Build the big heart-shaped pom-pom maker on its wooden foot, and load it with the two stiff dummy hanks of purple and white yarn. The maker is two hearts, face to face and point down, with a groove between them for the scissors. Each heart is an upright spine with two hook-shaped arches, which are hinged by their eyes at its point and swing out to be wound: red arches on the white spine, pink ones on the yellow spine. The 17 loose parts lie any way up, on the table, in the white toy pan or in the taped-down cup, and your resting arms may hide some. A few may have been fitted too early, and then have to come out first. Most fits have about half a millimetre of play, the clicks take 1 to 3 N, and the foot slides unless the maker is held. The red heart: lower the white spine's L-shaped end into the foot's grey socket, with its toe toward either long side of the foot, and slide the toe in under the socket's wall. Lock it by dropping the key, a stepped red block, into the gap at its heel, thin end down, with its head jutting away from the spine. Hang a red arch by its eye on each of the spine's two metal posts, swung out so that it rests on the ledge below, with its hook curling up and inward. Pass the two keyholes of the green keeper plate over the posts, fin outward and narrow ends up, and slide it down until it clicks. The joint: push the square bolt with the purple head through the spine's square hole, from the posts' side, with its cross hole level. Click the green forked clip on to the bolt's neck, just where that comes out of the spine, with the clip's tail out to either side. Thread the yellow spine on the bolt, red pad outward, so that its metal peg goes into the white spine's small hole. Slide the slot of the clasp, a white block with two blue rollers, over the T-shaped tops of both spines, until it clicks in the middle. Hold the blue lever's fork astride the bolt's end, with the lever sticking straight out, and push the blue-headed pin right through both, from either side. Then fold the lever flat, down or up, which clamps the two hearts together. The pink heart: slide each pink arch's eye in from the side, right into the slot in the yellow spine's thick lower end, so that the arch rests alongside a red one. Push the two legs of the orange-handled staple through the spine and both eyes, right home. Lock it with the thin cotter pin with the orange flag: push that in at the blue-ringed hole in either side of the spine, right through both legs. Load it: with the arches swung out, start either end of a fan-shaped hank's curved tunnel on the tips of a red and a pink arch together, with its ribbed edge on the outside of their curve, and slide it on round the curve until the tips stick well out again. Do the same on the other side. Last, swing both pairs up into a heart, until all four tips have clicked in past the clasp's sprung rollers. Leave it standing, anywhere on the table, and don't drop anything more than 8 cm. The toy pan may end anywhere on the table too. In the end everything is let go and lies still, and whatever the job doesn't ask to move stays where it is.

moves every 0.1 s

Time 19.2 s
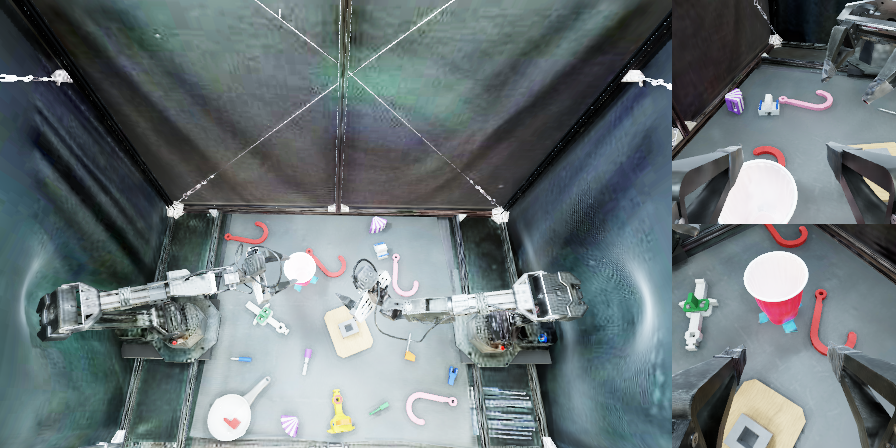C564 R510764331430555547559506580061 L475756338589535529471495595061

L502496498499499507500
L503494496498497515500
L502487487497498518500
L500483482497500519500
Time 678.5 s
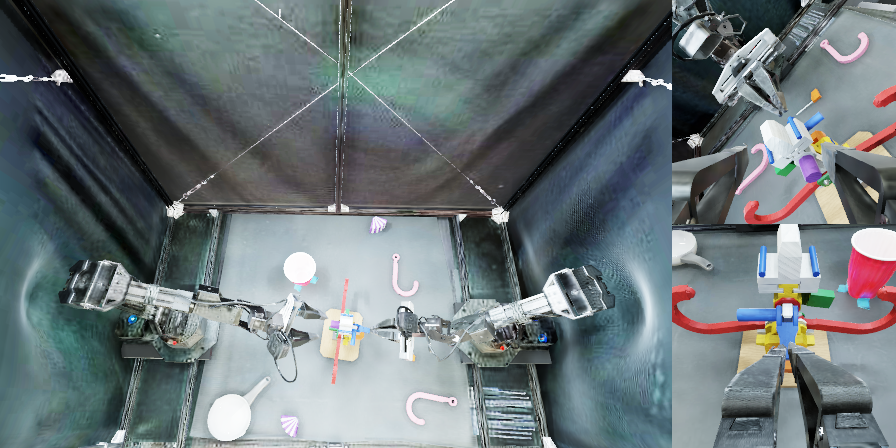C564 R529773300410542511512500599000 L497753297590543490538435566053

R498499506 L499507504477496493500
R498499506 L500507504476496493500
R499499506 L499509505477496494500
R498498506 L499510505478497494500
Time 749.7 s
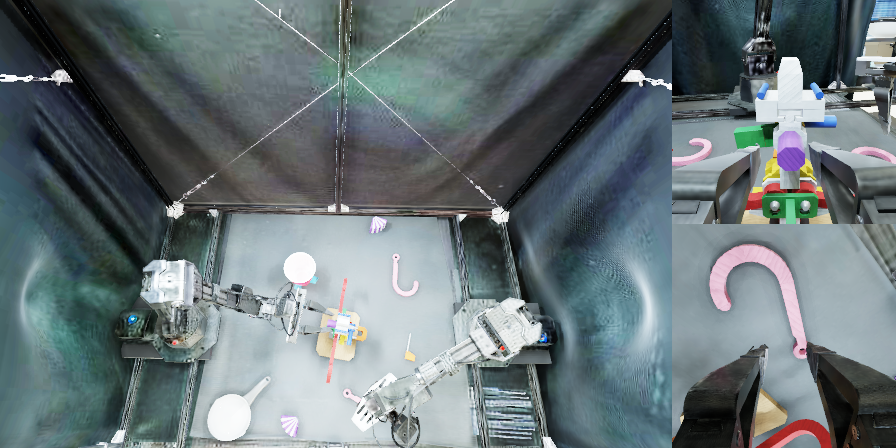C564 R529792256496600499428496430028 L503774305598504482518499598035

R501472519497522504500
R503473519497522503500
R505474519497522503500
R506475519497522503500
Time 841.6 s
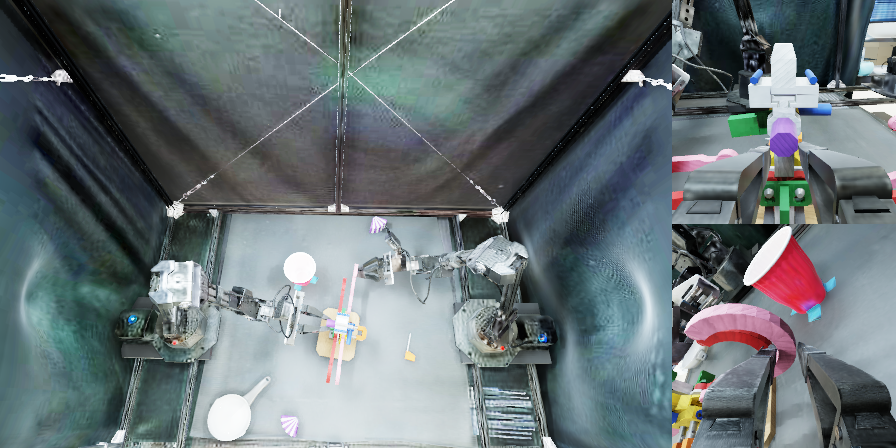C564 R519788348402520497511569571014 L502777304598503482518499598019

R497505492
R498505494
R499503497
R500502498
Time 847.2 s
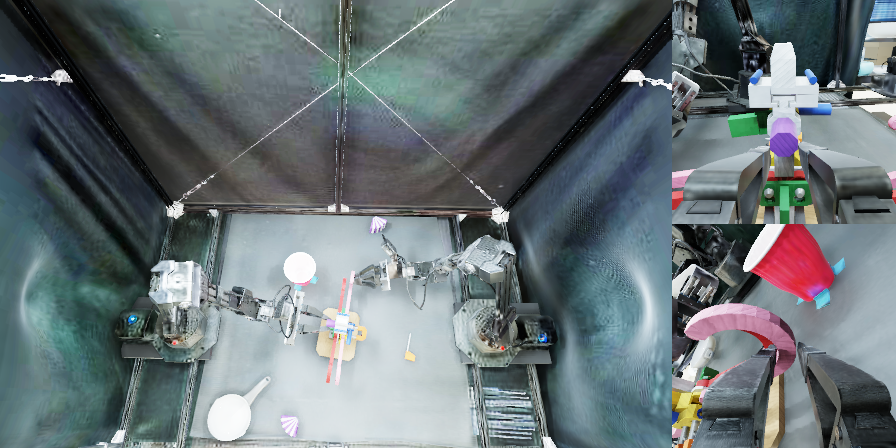C564 R517792343402519495511574566014 L502777304598503482518499598019

hold
R500497500
R500497500
R500498500
hold
R500497501
R500497501
R500497500
R500498500
R500497500
R500497501
R501495502
R501496502
R500495502
R500496502
R500495502
R500496502
R501496501
R500495502
R501495502
R501496502
R500495502
R500495502
R501495503
R500495502
R501494503
R501493504
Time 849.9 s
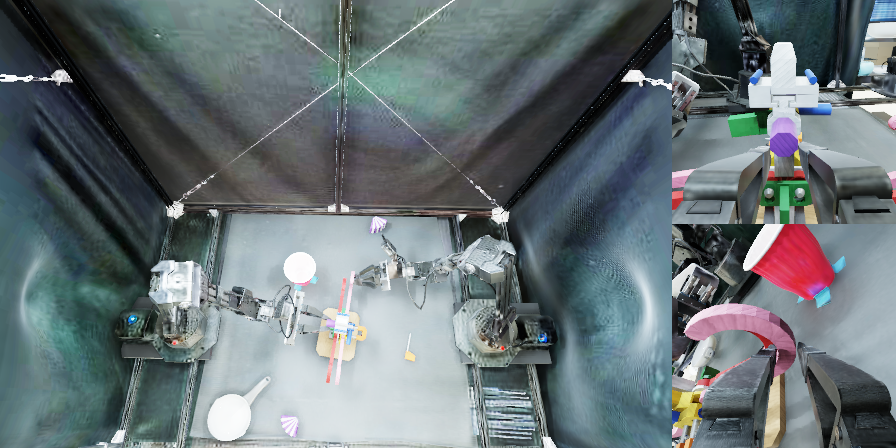C564 R517792343402519494510575566014 L502777304598503482518499598019

R501493505
R501494505
R501495506
R501495505
R501495505
R501495506
R501495505
R501495505
R501494506
R501495505
R501495506
R501494506
R501496505
R500494505
R501495506
R501495505
R501496505
R501495505
R501495506501502501490
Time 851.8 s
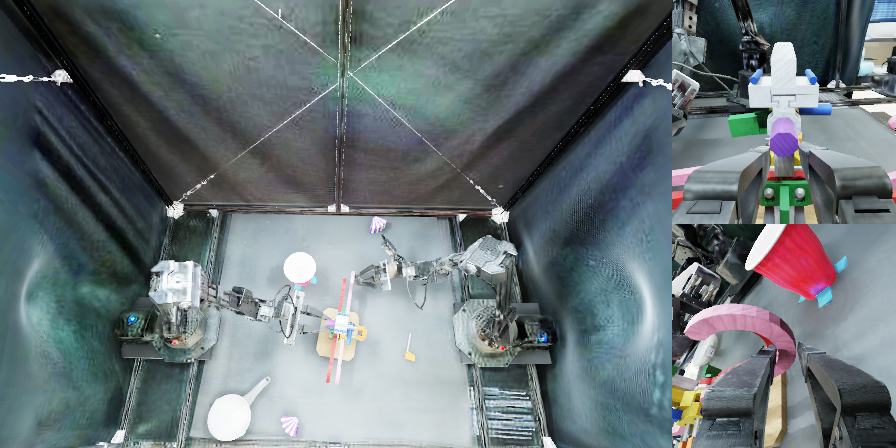C564 R517791343402519494510575566014 L502777304598503482518499598019

R501494508
R501496506
R501496506
R501496504
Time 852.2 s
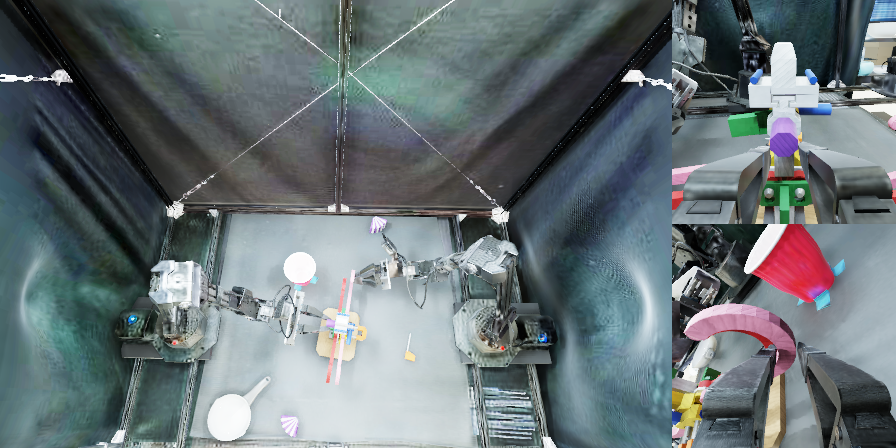C564 R517791344402519494511574566014 L502777304598503482518499598019

R501496503
R501496503
R500497504
R501497503
R501497504
R500496503
R501497503
R501497503
R501497503
R501497503
R501497503
R501498503
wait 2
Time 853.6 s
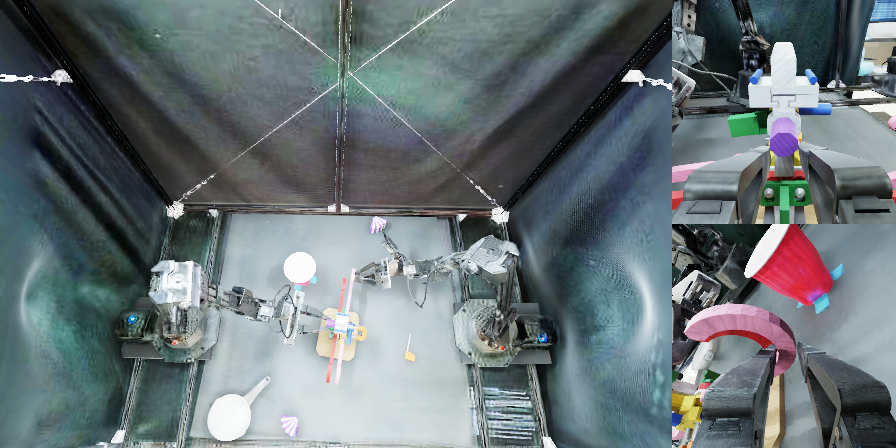C564 R518790345402519495511574566014 L502777304598503482518499598019

R499499497
R499499494
R499500492
R499502489
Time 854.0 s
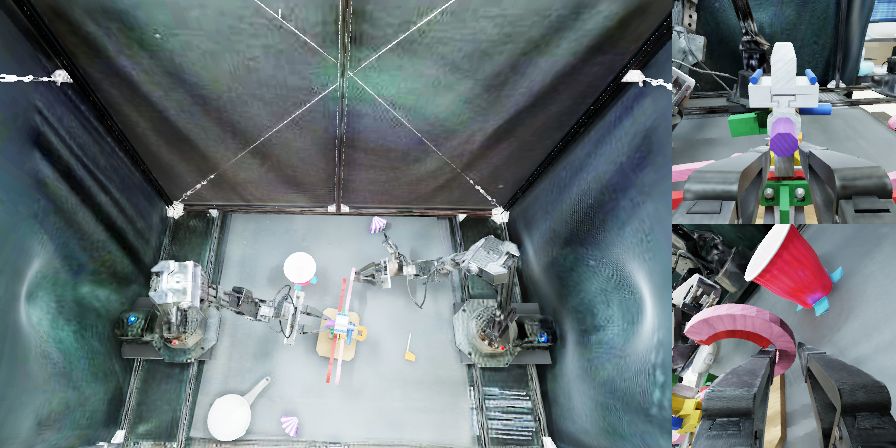C564 R517790345402518497511574566014 L502777304598503482518499598019

R499503489
R499503489
R500503489
R500502491
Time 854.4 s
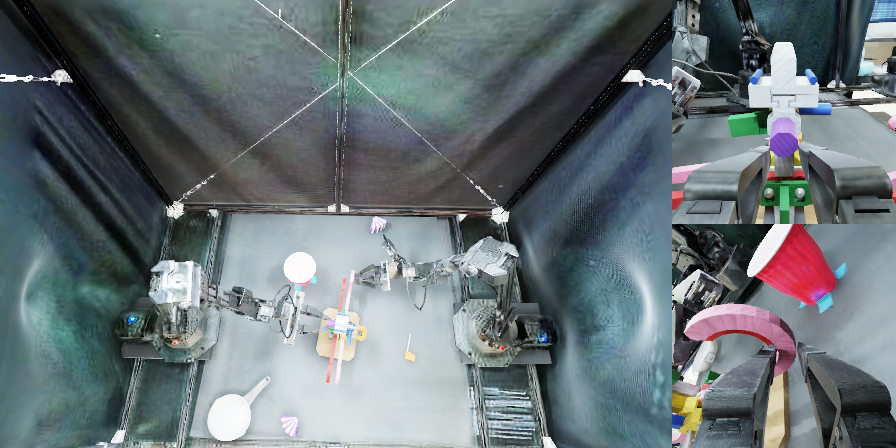C564 R517790343402518497511574566014 L502777304598503482518499598019

R500502493
R500502494
R500502494
R500501494
R500502493
R500502493
R500502494
R500502494
R500502494
R500501494
R500502494
R500502494
R502503494
R503504493500497500490
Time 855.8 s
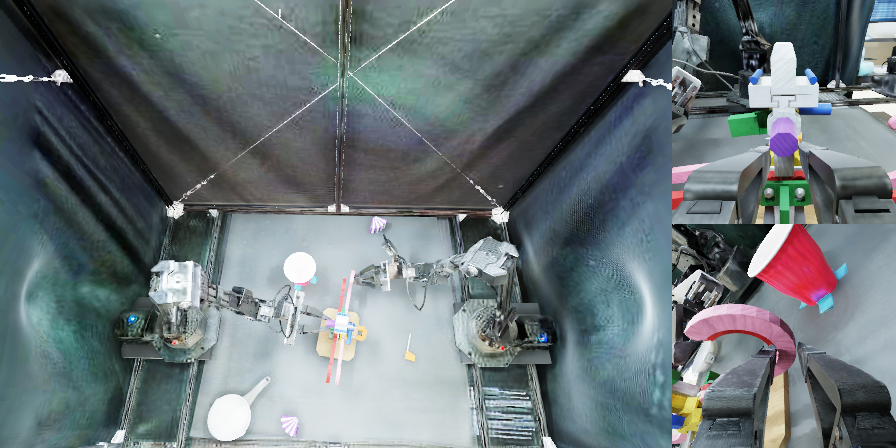C564 R517790343402518497511574566014 L502777304598503482518499598019

R503503493
R502504494
R501505494
R501505496
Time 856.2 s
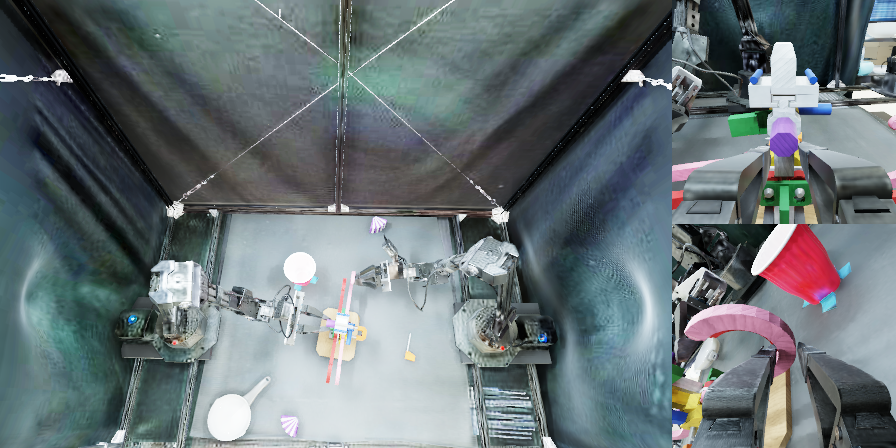C564 R517790342402517495510574566014 L502777304598503482518499598019

R501505495
R502505496
R502505496
R501505496
R501505496
R502505496
R502505496
R502505496
R501505496
R501505496
R501505496
R502505496
R501504496
R501505496
R501506494499500498490
R500506492499500497490
R499507490498499497490
R499506491498499497490
R499504493
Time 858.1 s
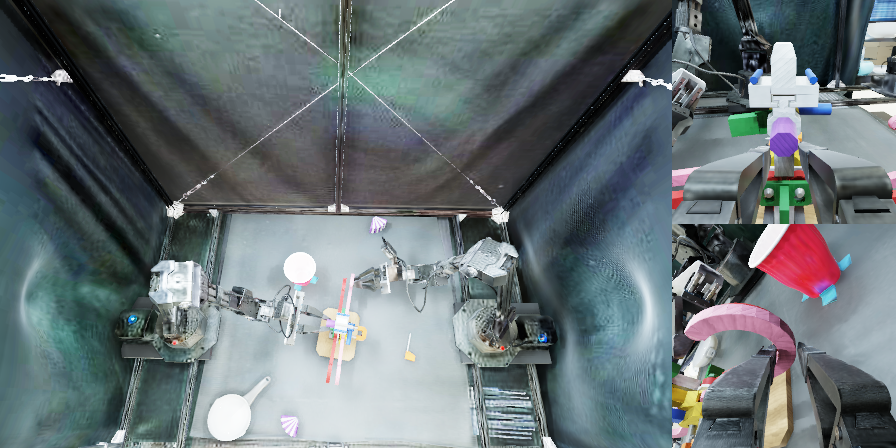C564 R517791341402519495511574566014 L502777304598503482518499598019

R500503495
R501501497
R501501497
R501502497
R501501497
R501501497
R501502497
R500501497
R500501498
R500500498
R500501498
R500501498
R500500498
R500501498
R500501497
R500501497
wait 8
R500499500501500501490
R499496500
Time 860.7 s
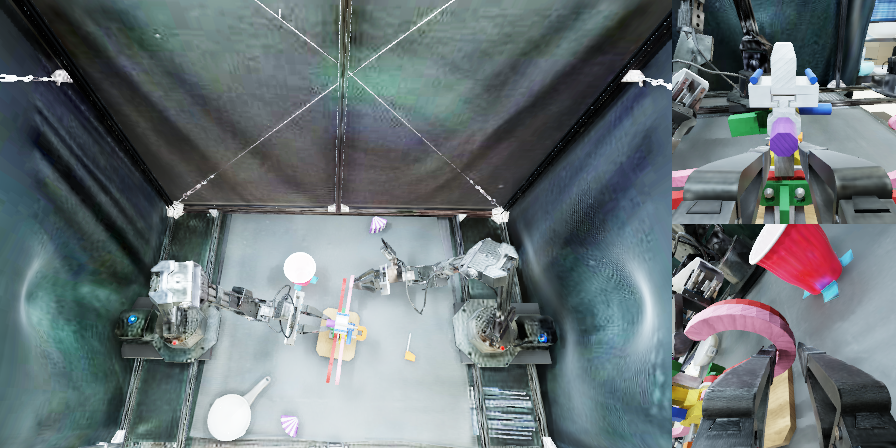C564 R517791339402520495512575565014 L502777304598503482518499598019

R498497497
R498498494
R498498493
R497498491
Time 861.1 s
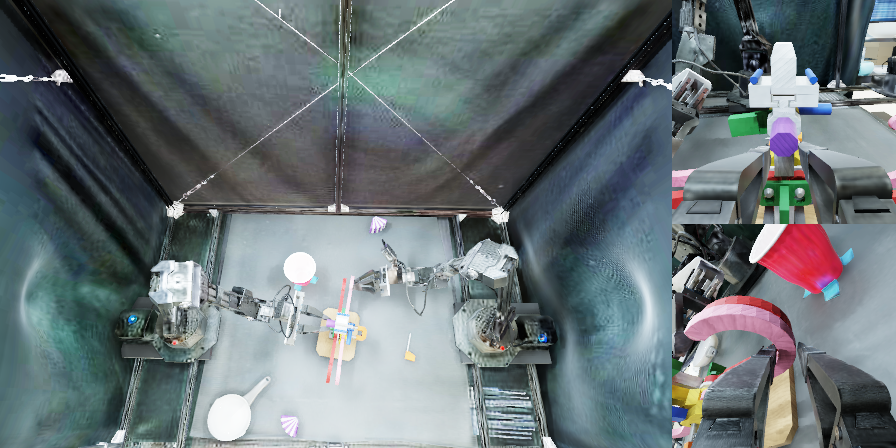C564 R517791339402520496512575565014 L502777304598503482518499598019

R497498490
R497497490
R498497495
R498497498
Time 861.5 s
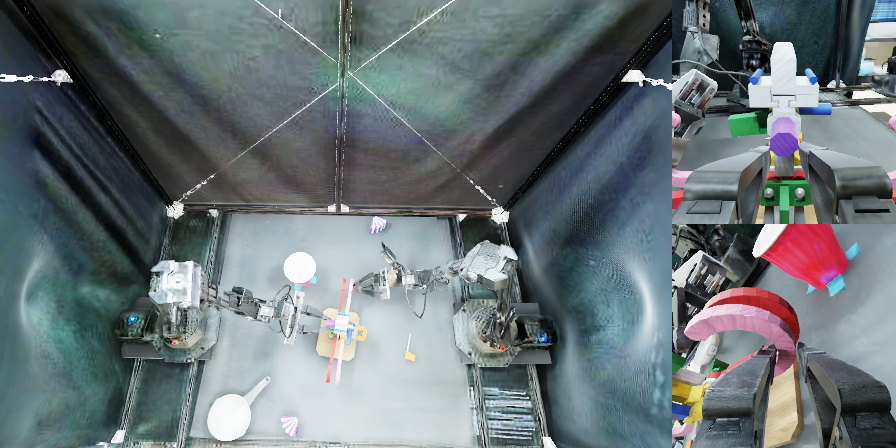C564 R516792336402520496512575565014 L502777304598503482518499598019

R498497497
R498497497
R498498497
R498498498
R498497498
R498497497
R498498498
R499498497
R498498497
R498498497
R498498497
R500500498
R500502499
R502506500500500500490
R502507500
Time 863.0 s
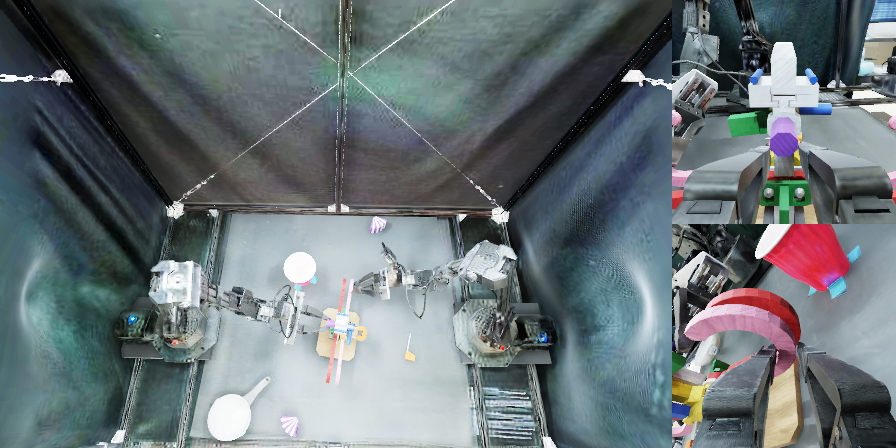C564 R516791336402519496511574566014 L502777304598503482518499598019

R502506500500500499520
R501505501500500499520
R502506501500500499516
R502506501
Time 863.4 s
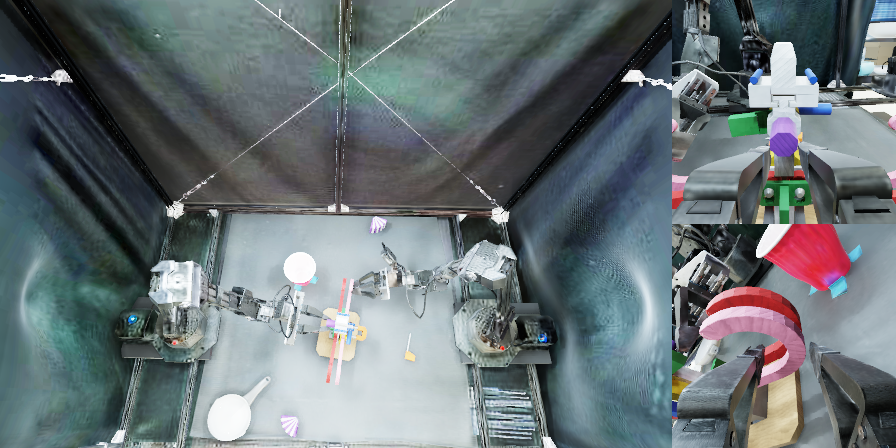C564 R516791336402518495511574566033 L502777304598503482518499598019

R502506501
R502505502
R502505502
R502505501
R502505502
R501505502
R501505502
R502505502
R502506501
R502506501
R502505502
R501505502
R501505502
R502506501
R502505501
R501505502
R509504502
R516502502
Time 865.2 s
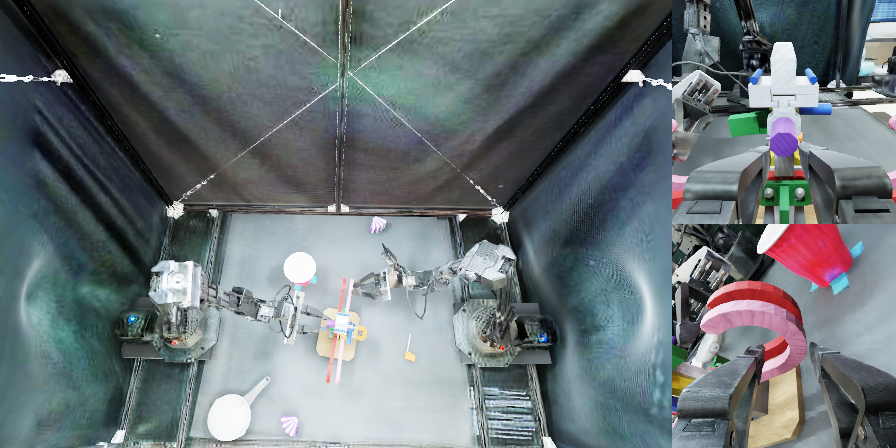C564 R518792335402519494510575566033 L502777304598503482518499598019

R519500504
R513498507
R510499507
R510499505
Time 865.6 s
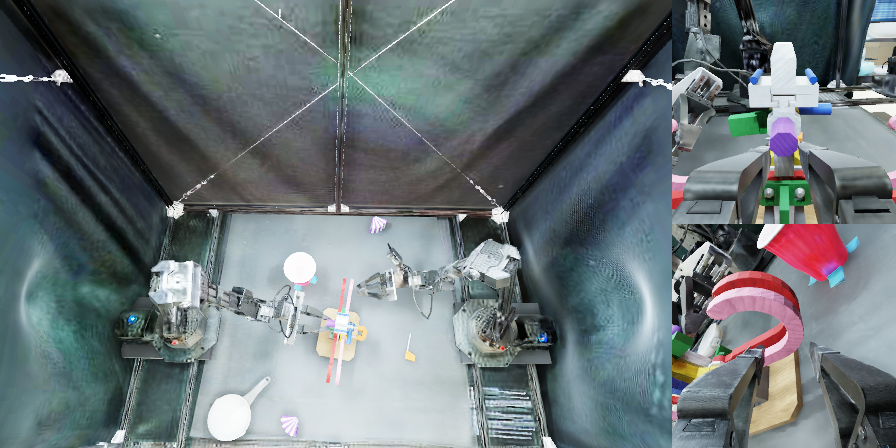C564 R522791335402519494511575566033 L502777304598503482518499598019

R511499506
R511500506
R510499506
R511499506
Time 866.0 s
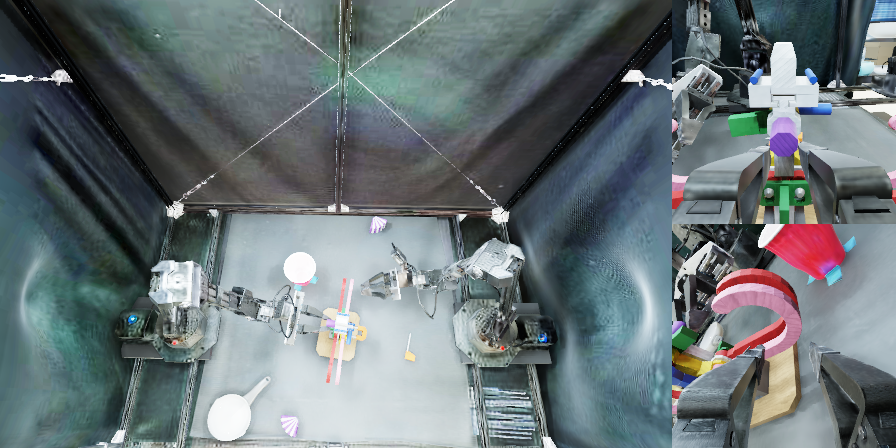C564 R525791335402519494511575566033 L502777304598503482518499598019

R509500506
R506501505
R503501504
R503501505
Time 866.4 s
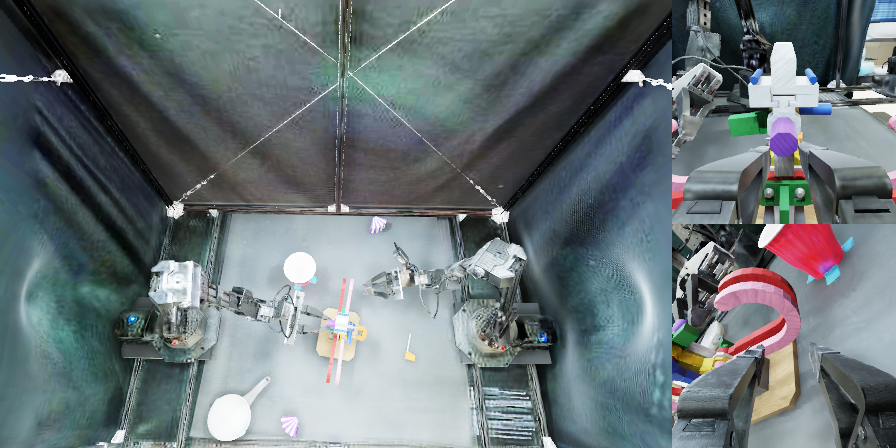C564 R526790336402519494511575566033 L502777304598503482518499598019

R502500505
R502501504
R502502504
R502502504
R502502504
R502502505
R502502504
R502502504
R502501504
R502502505
R502502504
R502502504
R502502504
R504481499503501502528
R506460494506501504528
R502452485512502507516
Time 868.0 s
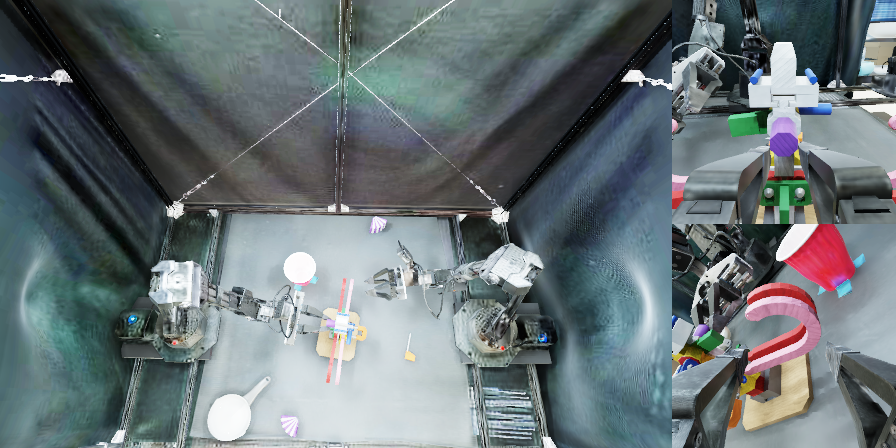C564 R527781334401515496508571570059 L502777304598503482518499598019

R497456477515502509500
R494463469516503509500
R494467469516504509500
R497475469516505508500
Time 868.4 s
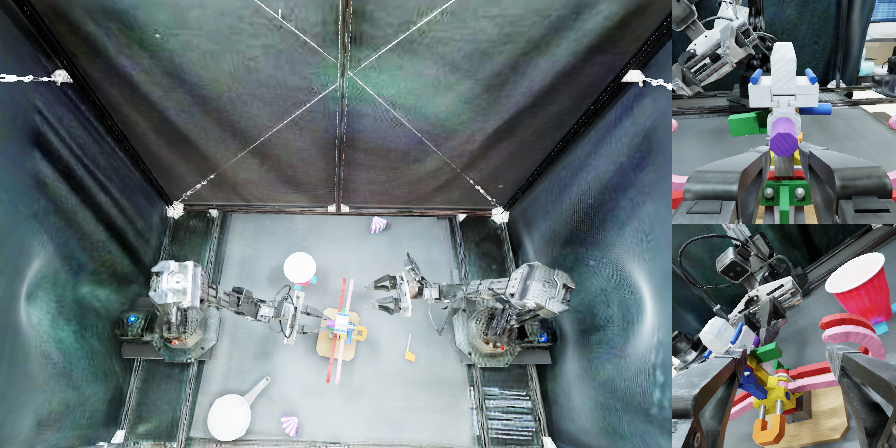C564 R525766322400503500502555584060 L502777304598503482518499598019

R499480469515506507500
R501489481509506504500
R503497482508506501500
R506503482510508499500
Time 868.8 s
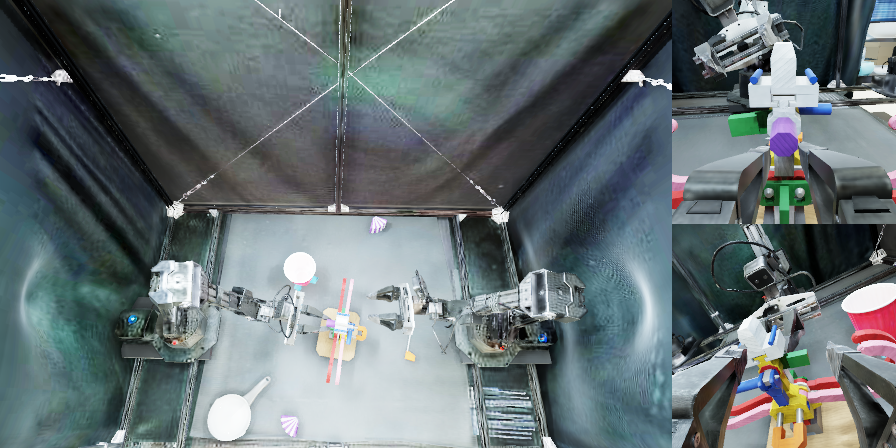C564 R526761313400496507505541591060 L502777304598503482518499598019

R509512474513507495500
R511520472514507492500
R513529479514507489500
R515537484514507487500
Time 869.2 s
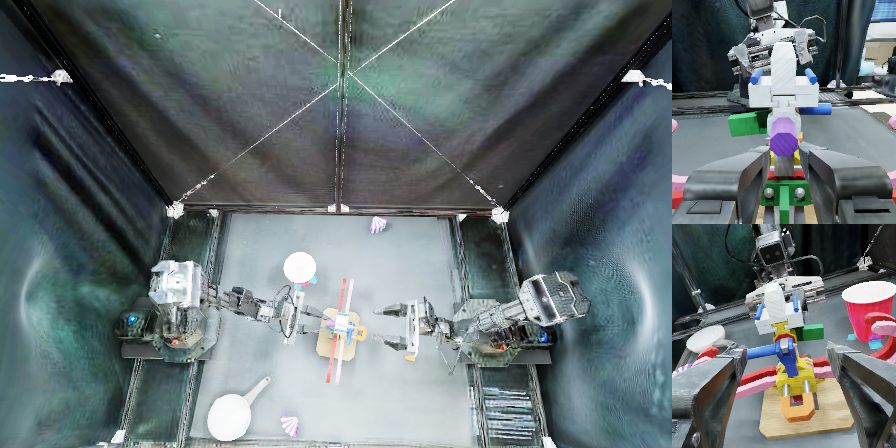C564 R530766303401502513513522597060 L502777304598503482518499598019

R514542490515506487500
R511541493514505488500
R508533496511504490500
R504529499507502492500
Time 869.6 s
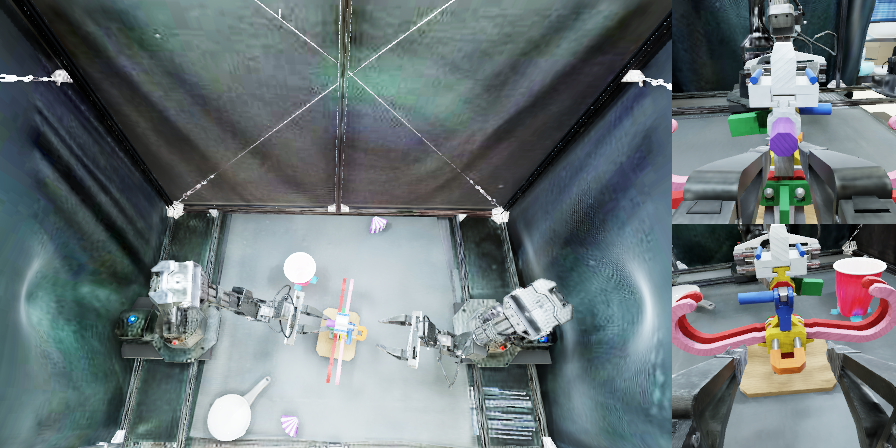C564 R534778299402512519519506598060 L502777304598503482518499598019

R501527501504501494500
R499524502502501496500
R498520501501500497500
R497516500
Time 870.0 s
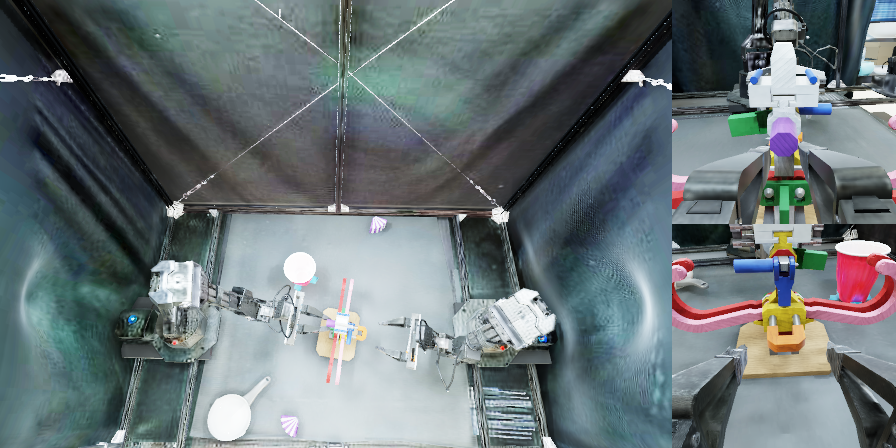C564 R534785299403515519519502598060 L502777304598503482518499598019

R497514500501500498500
R497512501
R498512502501501497500
R498513502
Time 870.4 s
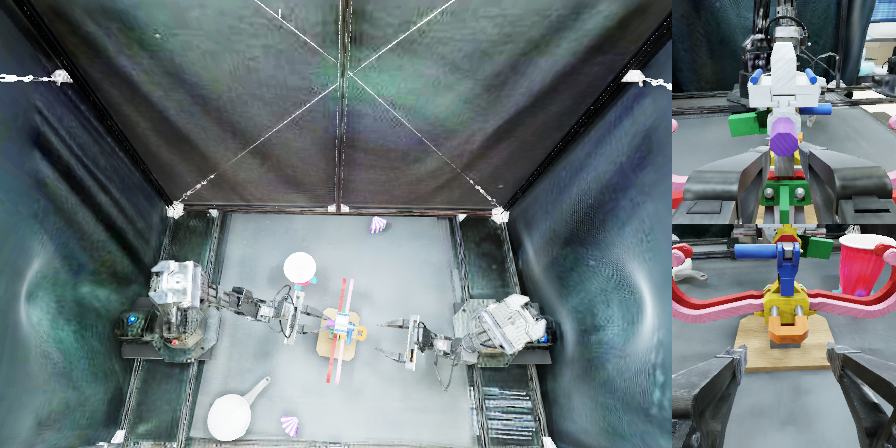C564 R534788298403517518519500598060 L502777304598503482518499598019

R498512502
R498509502
R498506502
R498504502
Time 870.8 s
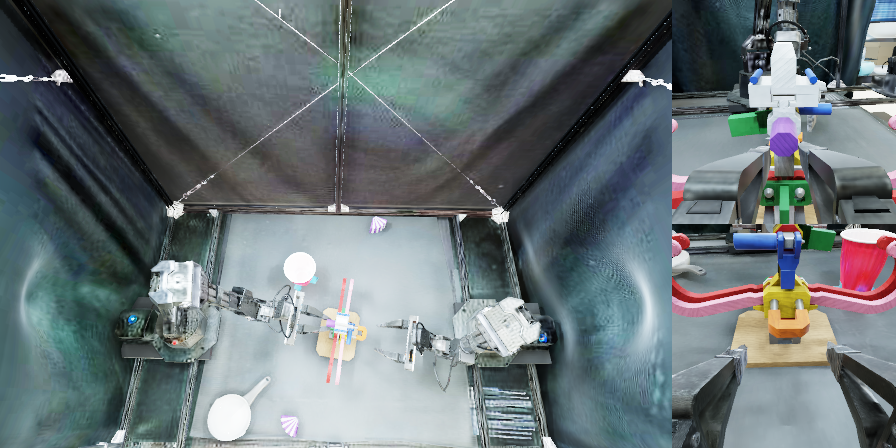C564 R534790298403517519519499598060 L502777304598503482518499598019

R499504502
R499504503
R499504502
R499504502
R499504502
R499504502
R499504502
R499504502
R499504502
R499504501
R499504502
R492505504
R486505506499500499500
R482506509
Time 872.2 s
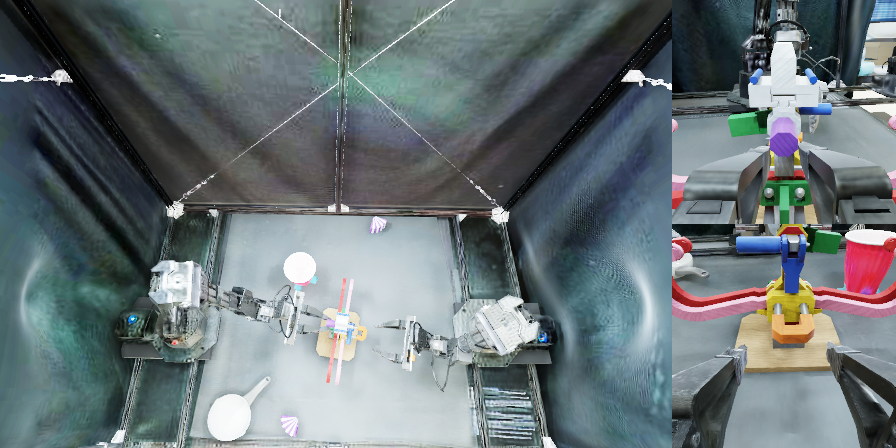C564 R531789298403517517518500598060 L502777304598503482518499598019

R482506511
R487506507
R489506505
R489507505
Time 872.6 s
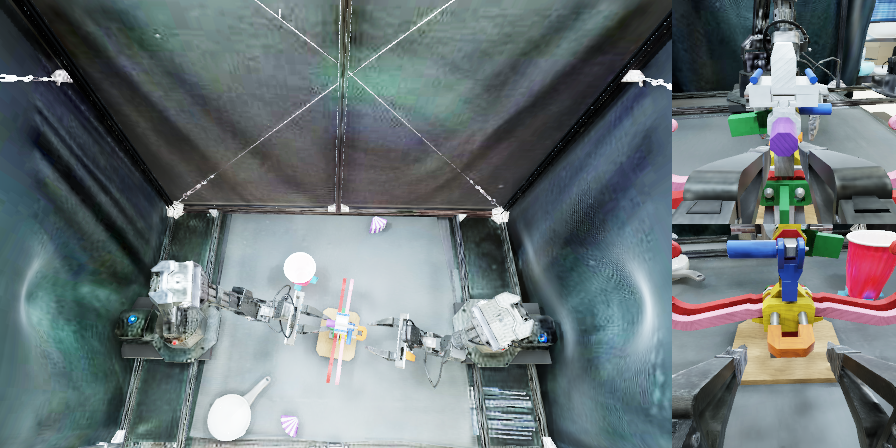C564 R527790299403517517518501598060 L502777304598503482518499598019

R489507506
R490507506
R490507505
R490507505
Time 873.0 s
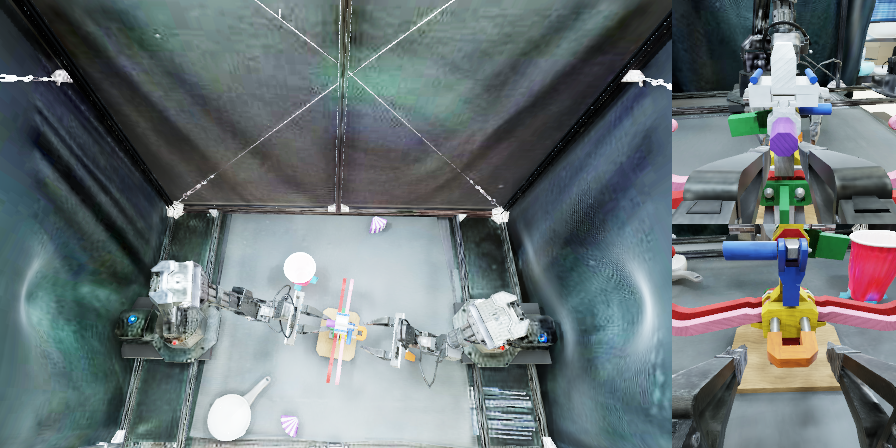C564 R524791300403517517518501598060 L502777304598503482518499598019

R492507506
R494506505
R496505505
R498505504
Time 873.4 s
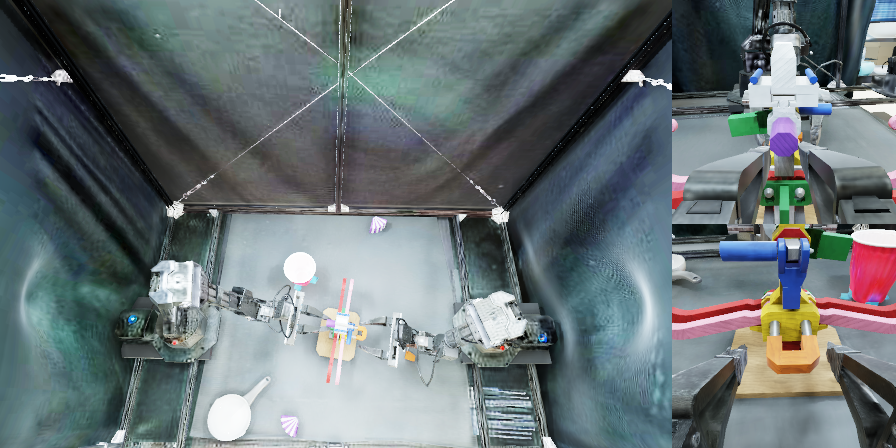C564 R522791300403518517518501598060 L502777304598503482518499598019

R499505505
R498504505
R498505505
R498504504
R498504505
R498504504
R498504504
R498504505
R499505505
R498505504
R498504505
R498504505
R498504504
R498504505
R498504504
R499505504
R498504504
R498504505
R499505504
R498504504
R498504505
R498504505
R498504504
R499504505
R499504505
R498504504
R498504504
R498504505
R498504504
R499504505
R499505504
R498504504
R499504505
R498504504
R498504504
R499504504
R498504505
R499505504
R498503504
R498504505
R498504504
R498504505
R499505504
R498504504
R498504504
R499504504
R499504504
R499504505
R498503504
R498504504
R499504504
R498503504
R498503504
R499503503
R499503503
R499503503
R499503503
R499503503
R499503503
R499503503
R499502503
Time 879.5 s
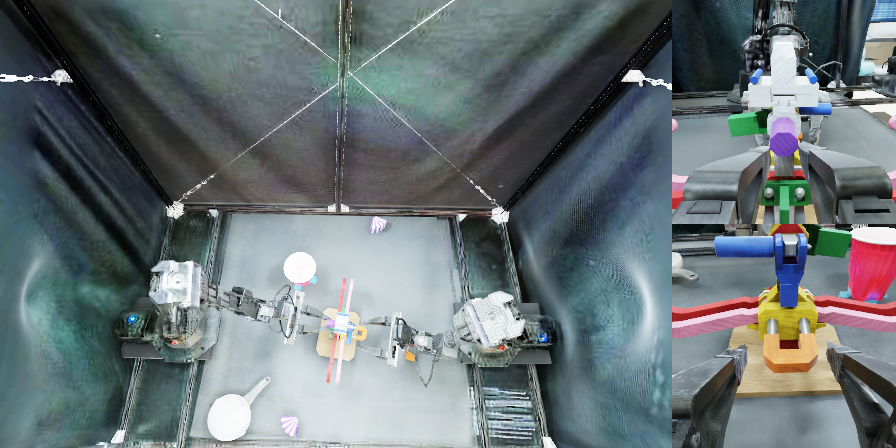C564 R522792301403518518518500598060 L502777304598503482518499598019

R499502502
R500502502
R499502502
R499502502
R499501502
R499501502
R499501502
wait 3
R499500501
R500499501
hold
R500498500
R499498500
R499498500
R499497500
R499497500
R499497500
R500497500
R499497500
R499497500
R499497500
R500497500
R499497500
R499497500
R499494499
R499492499
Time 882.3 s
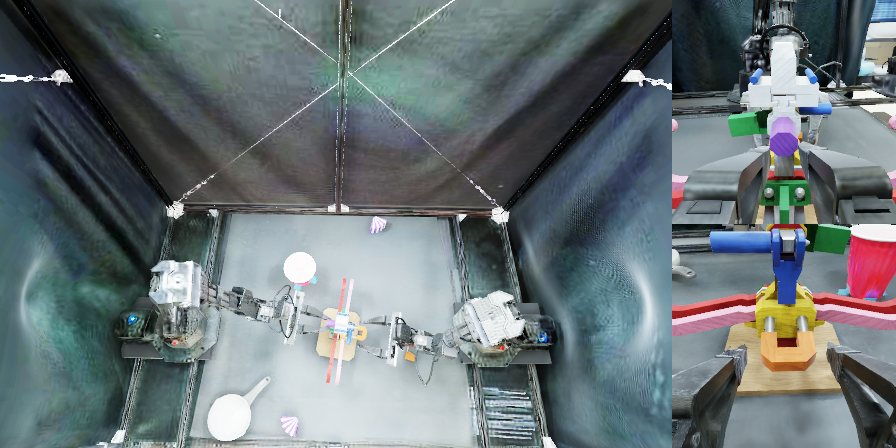C564 R522792301404519518519500598060 L502777304598503482518499598019

R499493498
R499495498
R500496498
R500496498
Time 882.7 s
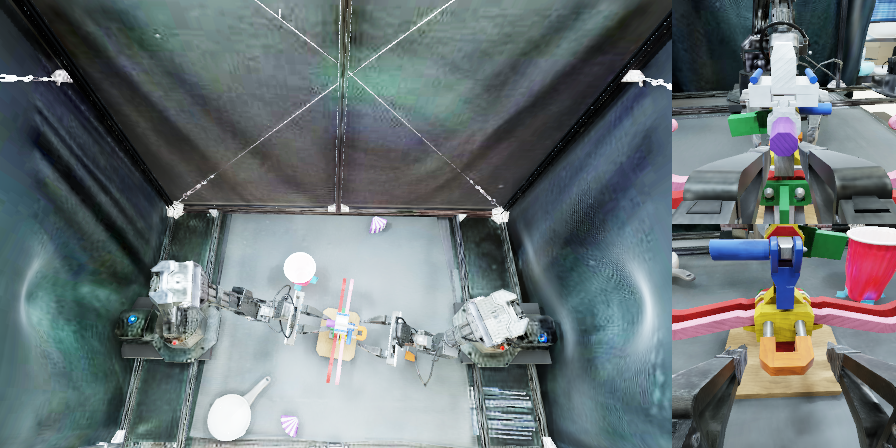C564 R522791302404519519519500598060 L502777304598503482518499598019

R500496498
R500497498
R500497498
R500498498
R500498498
R500498498
R500498498
R500498498
R500498498
R500498498
R500498498
R500498498500499500460
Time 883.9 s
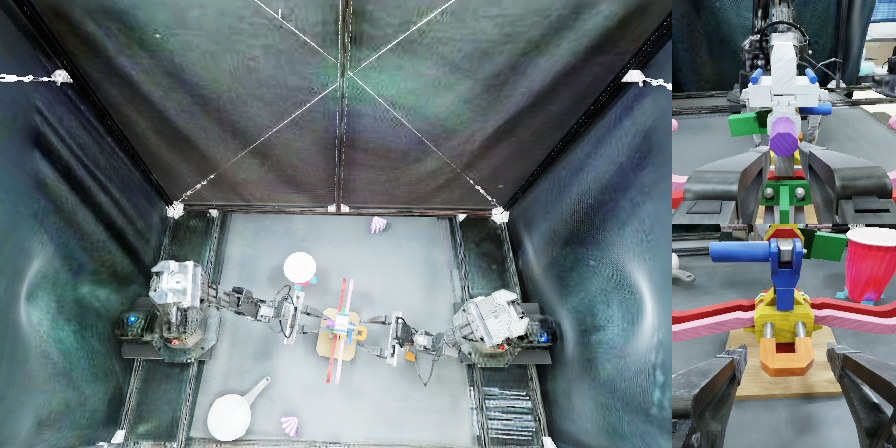C564 R522791302404519519519500598053 L502777304598503482518499598019

R500498498500499500460
R500497499500499501460
R500498499500499501461
R500498499500499501461
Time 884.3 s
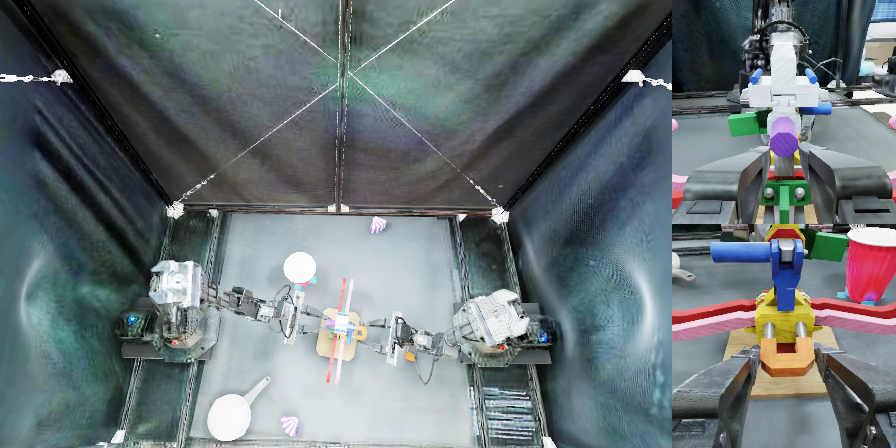C564 R522791302404519518519500598040 L502777304598503482518499598019

R500498499500499500461
R500498499
R501498499
R501498499
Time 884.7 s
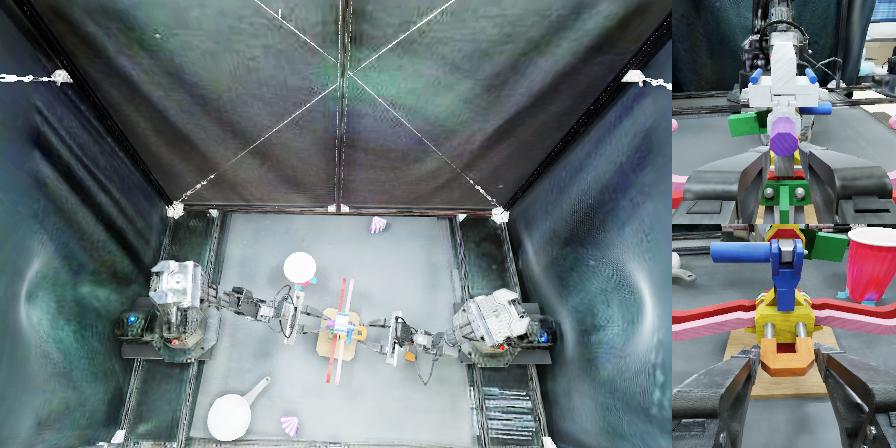C564 R522791302404519518519500598039 L502777304598503482518499598019

R500498499
R501498499
R501498499
R500498499
R501499498
R501498499
hold
R500498499
R501498499
R501498499
R500498499499500499490
R500497499499500497490
R499496499499499495490
R499496499499499495490
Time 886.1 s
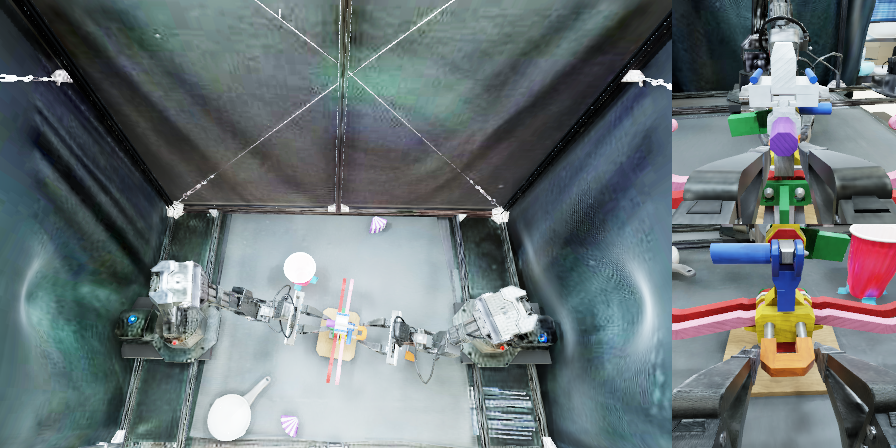C564 R522791302405524518518500598039 L502777304598503482518499598019

R496497499499499497490
R495498499
R493497499
R493497500
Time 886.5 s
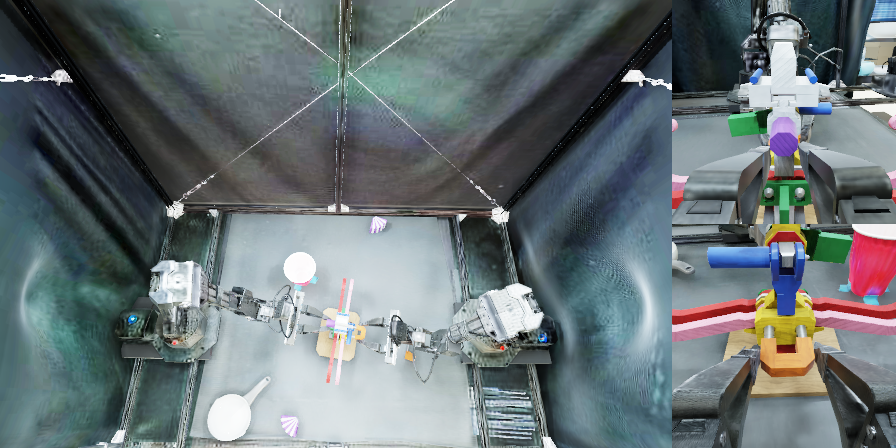C564 R521790302405526517518500598039 L502777304598503482518499598019

R492497499
R492497500
R494497500
R495497499
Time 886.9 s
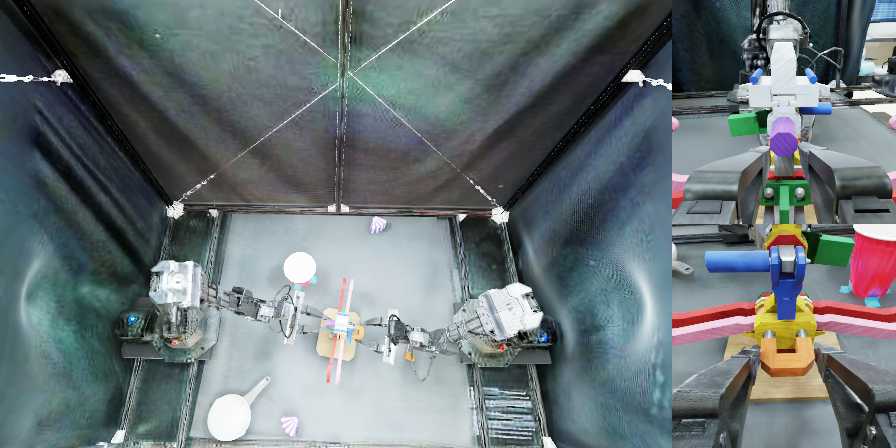C564 R520790302405527517518500598039 L502777304598503482518499598019

R496498499
R496498499
R497498499
R496497499
R496497498
R496497499
R497498499
R497497499
R497497499
R497497498
R497498499
R497497499
R495497500
R494497499
R493498500
R491497499
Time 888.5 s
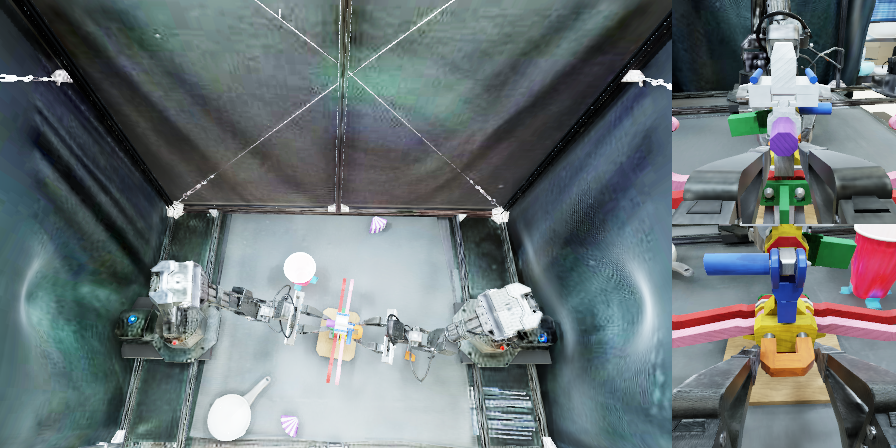C564 R519790302405527517518500598039 L502777304598503482518499598019

R491497500
R492498500
R492497500
R492497500
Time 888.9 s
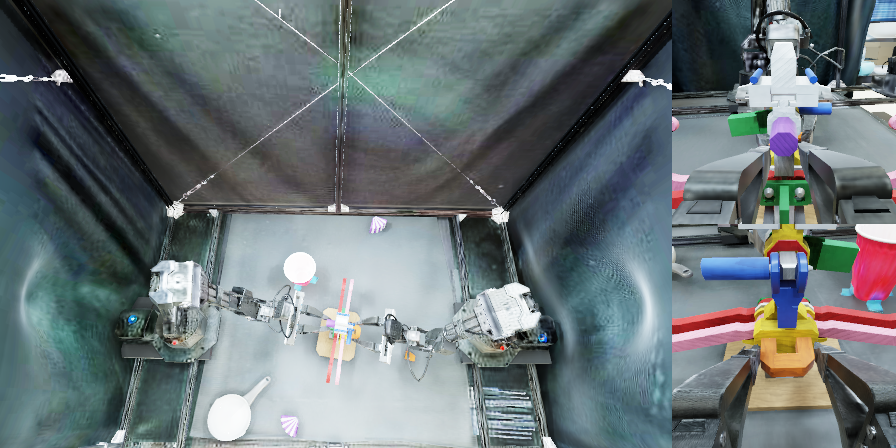C564 R517790302405527517518500598039 L502777304598503482518499598019

R493497500
R493498499
R493498500
R493497499
R493497499
R493497499
R493498499
R493497500
R493497500
R493497499
R493497499
R493497499
R493497499
R494497500
R494498500
R496497500
R499496500500500500490
R499497500501500500520
R498496500500500501520
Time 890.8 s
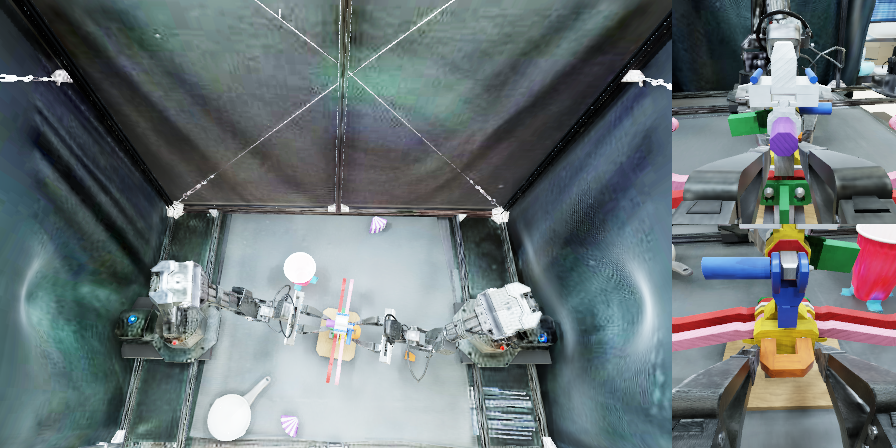C564 R517790302405527517518499598048 L502777304598503482518499598019

R499498500500500500517
R498496500
R498497500
R498496500
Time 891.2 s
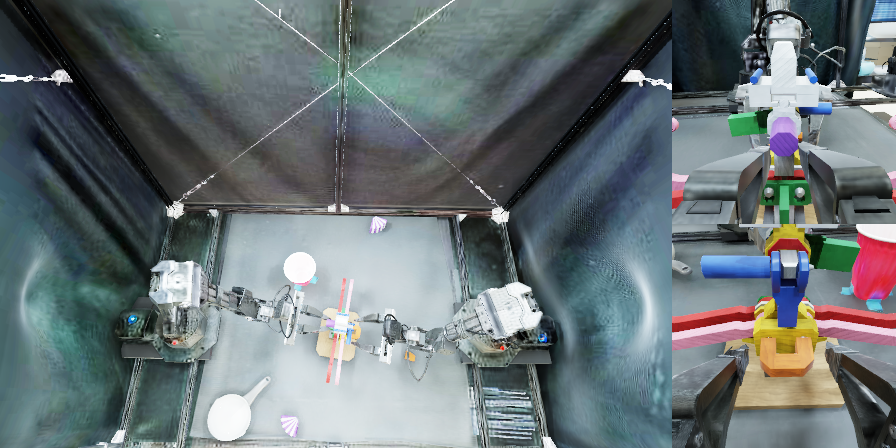C564 R517791302405528517518499598057 L502777304598503482518499598019

R498495500
R498497500
R498497499
R498497499
R498497500
R498496500
R498497500
R498497500
R498497500
R498497500
R498497499
R498496500
R498496500
R498497500
R512493497
R527489495
R525490494
R523484492501498499495
